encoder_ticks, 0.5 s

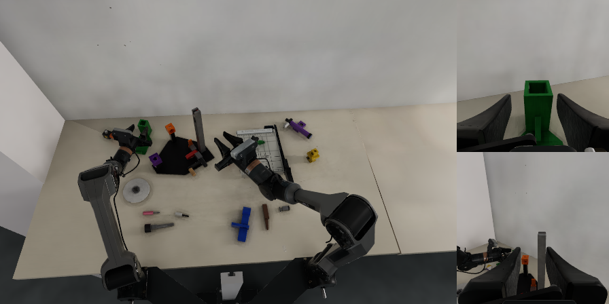R joints 39 91 -44 0 -47 1, 368 -5 273, 78 62 5, 62 -78 -3, 29. L joints 13 145 -83 39 -54 -20, 607 347 35, 95 -26 -16, -27 -96 -1, 55. Camera -130 5 992, 53 -3 -85, -6 -100 0
2492,3082,1548,2048,1514,2062,29,2191,3699,1100,2486,1433,1818,55

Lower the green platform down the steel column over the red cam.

2492,3082,1548,2048,1514,2062,29,2174,3729,1037,2489,1467,1793,56
